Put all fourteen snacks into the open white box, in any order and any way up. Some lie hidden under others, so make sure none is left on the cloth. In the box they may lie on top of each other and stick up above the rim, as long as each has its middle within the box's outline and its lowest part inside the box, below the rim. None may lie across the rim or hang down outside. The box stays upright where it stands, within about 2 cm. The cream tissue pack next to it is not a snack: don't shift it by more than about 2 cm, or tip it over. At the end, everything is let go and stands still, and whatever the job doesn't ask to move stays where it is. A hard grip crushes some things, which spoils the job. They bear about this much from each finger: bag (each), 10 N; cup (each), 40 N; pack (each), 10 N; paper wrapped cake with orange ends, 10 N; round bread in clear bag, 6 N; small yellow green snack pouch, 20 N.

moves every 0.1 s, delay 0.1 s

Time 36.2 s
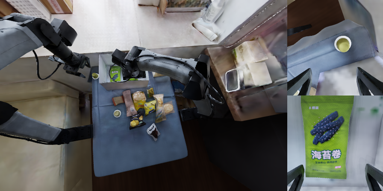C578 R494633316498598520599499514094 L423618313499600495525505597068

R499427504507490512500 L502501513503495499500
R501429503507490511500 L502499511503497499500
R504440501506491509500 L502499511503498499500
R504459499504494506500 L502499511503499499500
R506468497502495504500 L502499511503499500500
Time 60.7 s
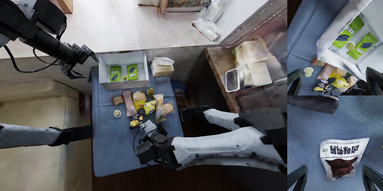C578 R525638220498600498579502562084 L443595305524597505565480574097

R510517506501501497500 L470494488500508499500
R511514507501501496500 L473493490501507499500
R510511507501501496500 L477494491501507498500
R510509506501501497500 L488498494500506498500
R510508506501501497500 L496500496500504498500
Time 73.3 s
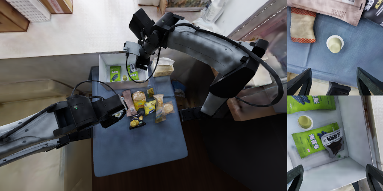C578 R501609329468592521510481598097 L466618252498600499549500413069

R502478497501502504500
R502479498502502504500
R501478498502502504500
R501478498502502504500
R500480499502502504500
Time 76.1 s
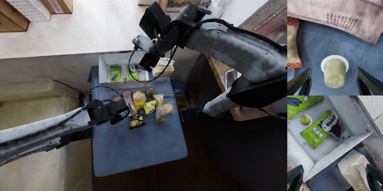C578 R513600322473593524550492586097 L468639253500600500548500412069

R520490489497528502500 L493505496
R521491489497529502500 L494503497
R521490489498529502500 L494503497
R522490488498529502500 L494503497
R522489488499528502500 L495502498
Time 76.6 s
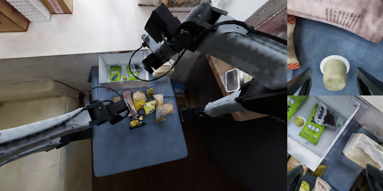C578 R520597317480594527577498564097 L467640253500600500548500412069

R523489489500527502500 L497501499
R521490490500522502500 L499500499500500501495
R519492492501519501500 L499500500500500500495
R513494495501512500500 L500500500500500500495
R508497498502507499500 L499500500500500500495
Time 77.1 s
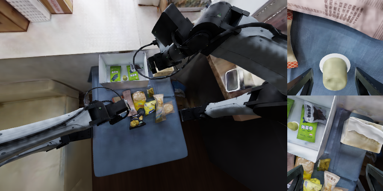C578 R528593313485594530591502540097 L466641252499600499548500412063

R505499499502504499500 L500499500500500500495
R504499499502502498500 L500499500500500500495
R503498499 L500499500500500500495
R503497500 L500499500500500500495
R503497500 L500499500500500500495
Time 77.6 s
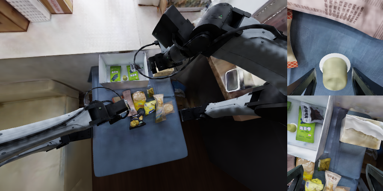C578 R528593312486594531593502536097 L466641252499600499548500412054

R503498500 L500499500500500500495
L500499500500500500495
L501499500500500500495
L501499500500500500495
L501499501500500500495
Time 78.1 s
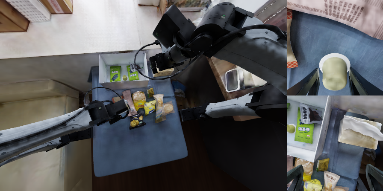C578 R529593312487594532593500536097 L466641252499600499548500412045

L502499501500500499495
L502499501500500499495
L501499501500500500495
L501499500500500500495
L502499501500500499495
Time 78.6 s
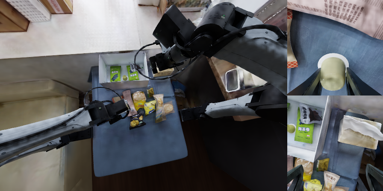C578 R529593312488594532593500536097 L466641252499600499548500412036

L502499501500500499495
L501499501500500500495
L501499500500501500495
L502492500500501499508
L501485501
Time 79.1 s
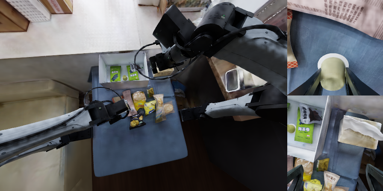C578 R529593312488594532593500536097 L466641252498600499548500412035

L503470502
L505458503502500497500
L508466503502500496500
L507466504502500496500
L503467502
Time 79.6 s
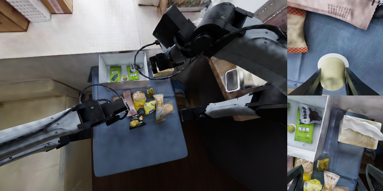C578 R529593312488594532593500536097 L465630252497600498547500412035

L504464503502500497500
L506466504503500496500
L504472503502500497500
L503477502
L503481502
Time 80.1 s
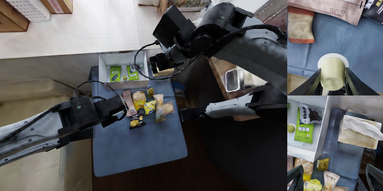C578 R529593312488594532593500536097 L466619252497600498547500412035

L503483503502500498500
L502484503
L502485502502499498500
L502485502502500498500
L502485502502500498500
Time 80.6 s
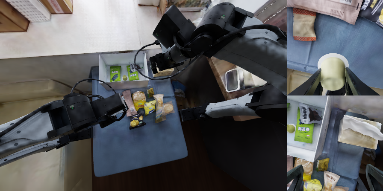C578 R529593312488594532593500536097 L466614252496600498547500412035

L502487503502499497500
L501490503502499497500
L501492502
L501493501
L501494501
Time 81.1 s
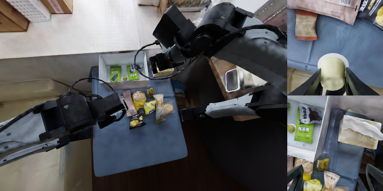C578 R529593312488594532593500536097 L466612252497600499547500412035

L501494502
L501495502
L501497501
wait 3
L500492507501501500500
L501484514
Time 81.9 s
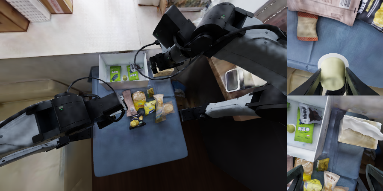C578 R529593312488594532593500536097 L466610252499600499547500412035

L503484528502503499500
L504490538502505500500
L502498541502506502500
L502503542502508503500
L502504542502509503500
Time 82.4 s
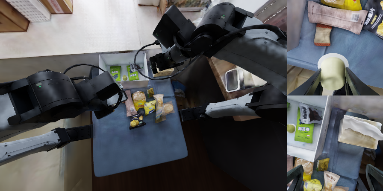C578 R529593312488594532593500536097 L468602265503600503547501412035

L502505544502510503500
L500507530501508503500
L500508531501508503500
L502508535501509502500
L503509544502509502500
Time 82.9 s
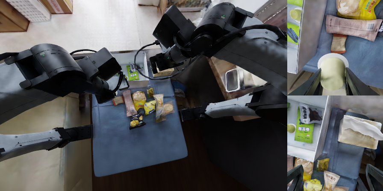C578 R529593312488594532593500536097 L469601279504600507541505409035

L501511531501507503500
L501511530501508503500
L502509535501509502500
L502510544502509502500
L500512531500507502500
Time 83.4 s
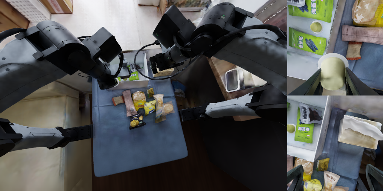C578 R529593312488594532593500536097 L471600295505599512534509406035

L501515530500508503500
L502514535501508502500
L502516543501508502500
L499517531500506503500
L500521530500507503500
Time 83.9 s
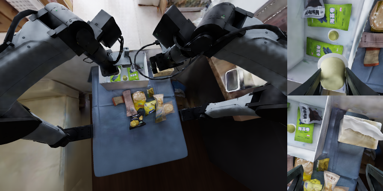C578 R529593312488594532593500536097 L471601309506599516528514405035

L502523533501508502500
L502526541501508502500
L500525530500506503500
L501531526500506502500
L502535527501507502500
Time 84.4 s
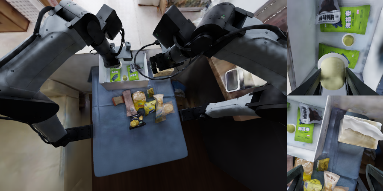C578 R529593312488594532593500536097 L472606321506598518521516404035

L503541533502507501500
L500550528500507502500
L499555521500507502500
L498551512499506503500
L495557501496505504500
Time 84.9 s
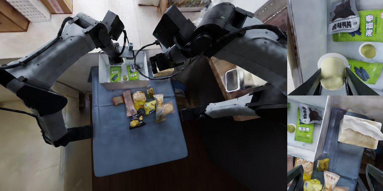C578 R529593312488594532593500536097 L474616333510596525515524404034

L494559498495504504500
R501504490498501500495 L493556495494502505500
R503508479497502500495 L493550495494501504500
R504511468495504500495 L493540495495501504500
R505510463495507501495 L493533494495501503500
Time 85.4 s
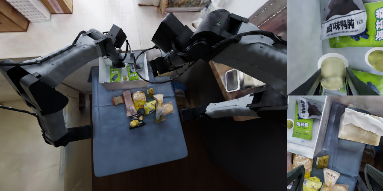C578 R530595308489595530593499536092 L475628334510596525512524404034

R505510462494508502495 L493528495495501503500
R506512462493510501495 L493526495495501503500
R506513461493511501495 L494525496496501503500
R506513460492512501495 L494525496496500503500
R504508473494510501495 L494522496496500503500
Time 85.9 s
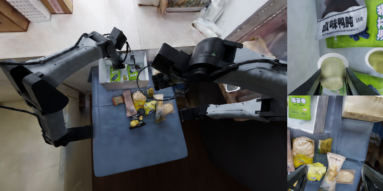C578 R532601291492597522595501531083 L474630334509597524511523403034

R503508474494511501495 L496516497497500502519
R504511469494511500495 L498506499499500501519
R506514461492511499500 L500501500500500500510
R504509472494510500500
R504509473494510500500
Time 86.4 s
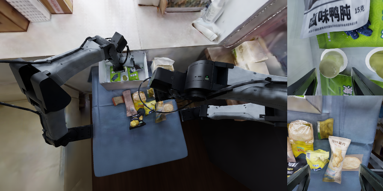C578 R534606277496599514598501522075 L473635333507597521511520403053

R505510469494511500500
R506513461492511499500
R503509472494510500500
R503509472495510500500 L500491500
R504511469495510499500 L500482500
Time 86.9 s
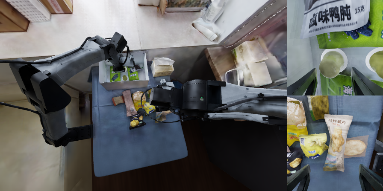C578 R536611264500600506599500513075 L473635333507597521511520403053

R503511467495509499500 L501478501
R501509474496508500500 L502462504503498496500
R500508479497508501500 L502452505504495493500
R500507483497507501500 L501445503503493491500
R500504489498505501500 L501433504505491487500
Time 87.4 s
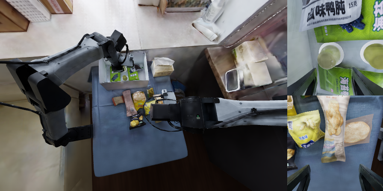C578 R538615253502600501600498507075 L471632331505598517512517402053

R499501495499504501500 L501428503507490484500
R498499499500503501500 L501431501506490484500
R497499500 L500440497504491486500
R497499500 L502458495502493490500
R497499500 L502464496502495491540
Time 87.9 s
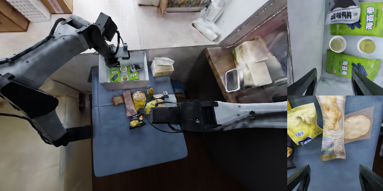C578 R539616251503600500600497504075 L469617331514597521523517404053

R497499500 L501464495502495492540
R497499500 L499462495503496492523
R498499500 L499461496503496493505
R498499500 L499464495503496493500
L500467495503496493500
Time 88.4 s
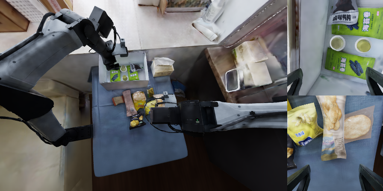C578 R539616251502600500600498503075 L468612330517596521528516405097

L500466496503497493500
L499467495503497493500
L500472495502497494500
L500475495502498495500
L501477495502498496500
